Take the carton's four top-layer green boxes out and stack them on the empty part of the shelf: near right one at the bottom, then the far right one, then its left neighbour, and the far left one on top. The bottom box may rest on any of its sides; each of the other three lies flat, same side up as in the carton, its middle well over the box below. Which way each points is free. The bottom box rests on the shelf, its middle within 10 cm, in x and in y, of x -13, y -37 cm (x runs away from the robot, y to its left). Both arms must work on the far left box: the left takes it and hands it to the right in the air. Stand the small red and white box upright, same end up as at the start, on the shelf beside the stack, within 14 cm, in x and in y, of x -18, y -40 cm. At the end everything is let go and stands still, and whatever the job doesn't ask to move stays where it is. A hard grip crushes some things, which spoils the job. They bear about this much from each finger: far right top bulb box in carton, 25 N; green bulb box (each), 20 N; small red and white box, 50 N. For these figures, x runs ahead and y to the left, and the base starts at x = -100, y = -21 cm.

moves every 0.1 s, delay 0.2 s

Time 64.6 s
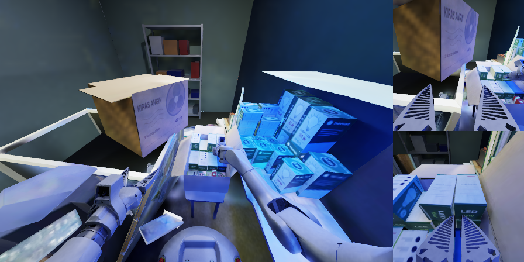C535 R543668416505564576600500493015e559602272 L442609327501536593600504498119e439558165 E500536

R491491501502501499500
R494483500
R497471499504501500500
R500464498505502500500
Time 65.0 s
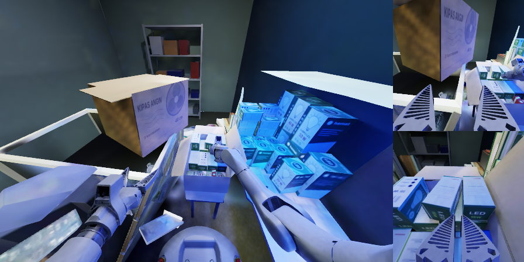C535 R539665417506563577600500493015e556601272 L442609327501536593600504498119e439558165 E500536

R506470504504502500540e495501496
R508479511503502500540e495498504
R512491520502501500539
R519496528501500500522
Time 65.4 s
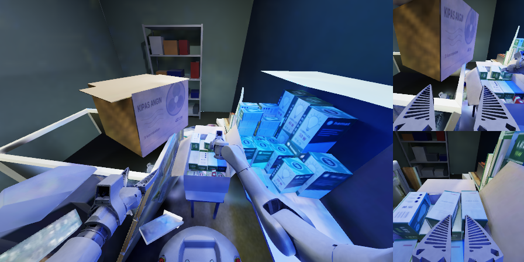C535 R540652419508558581600500490041e555602271 L442609327501536593600504498119e439558165 E500536

R521498526501501499510
R518498523
R516499521
R515498520
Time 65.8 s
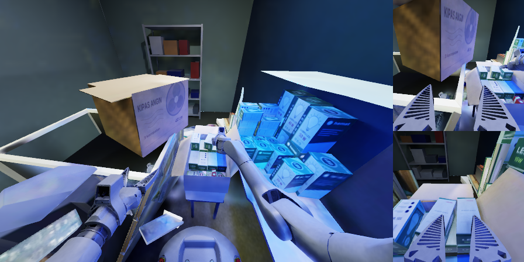C535 R545651428508557582600499490070e556599278 L442609327501536593600504498119e439558165 E500536

R514498517
R512499513
R508499508
R507499507
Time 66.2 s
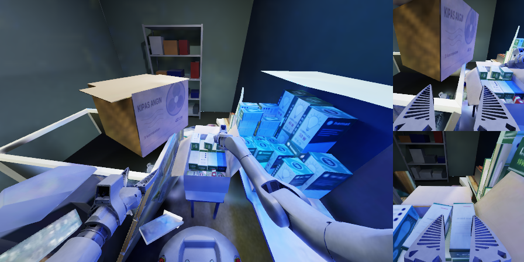C535 R549651434509557582600499490070e557595283 L442609327501536593600504498119e439558165 E500536

R507500507
R507499507
R507499506
R507499506
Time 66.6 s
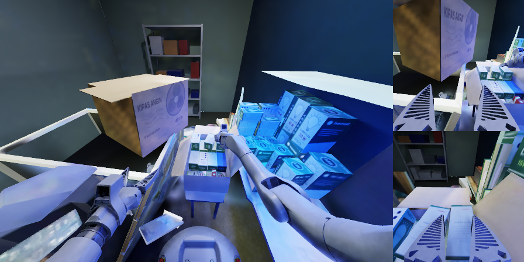C535 R551651437509557582599499490070e557594286 L442609327501536593600504498119e439558165 E500536

R507500506
R506500506
R505499504
R504499502
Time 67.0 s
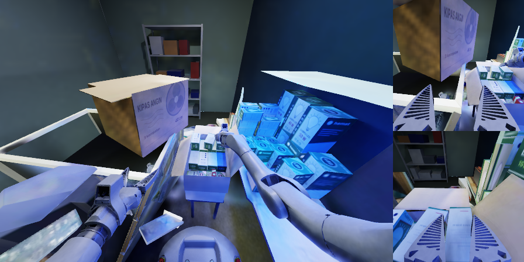C535 R552651439509557582599499490070e557593287 L442609327501536593600504498119e439558165 E500536

R503500501
R503500501
R503500501
R502500501
hold
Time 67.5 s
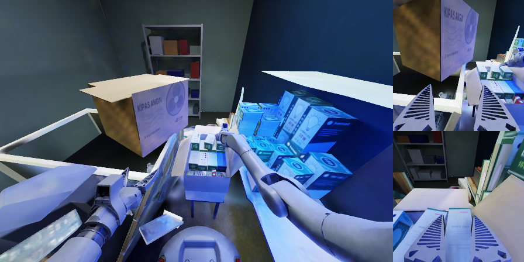C535 R553651439509557582599499490070e557592288 L442609327501536593600504498119e439558165 E500536

hold
hold
R500502500
R501504500500499501500
R500506500
